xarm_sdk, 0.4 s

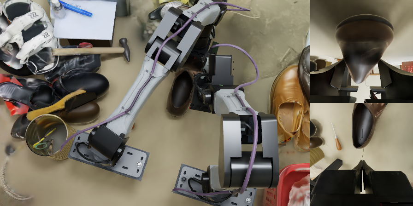R 219 -25 157, 23 35 -91, 20 -93 -31, 0. L 357 15 48, -35 1 -94, -2 -100 0, 81. Camera -82 -9 1239, 24 8 -97, 31 -95 0
right.set_servo_cartesian([219.1, -25.5, 157.0, -161.3, -16.3, 6.8])
right.set_gripper_position(2)
left.set_servo_cartesian([357.3, 15.0, 48.4, -179.7, 20.3, -0.9])
left.set_gripper_position(789)

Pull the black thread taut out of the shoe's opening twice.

right.set_servo_cartesian([218.7, -25.6, 156.9, -161.4, -16.2, 6.8])
right.set_gripper_position(0)
left.set_servo_cartesian([356.2, 15.8, 45.6, -179.8, 20.1, -1.0])
left.set_gripper_position(394)
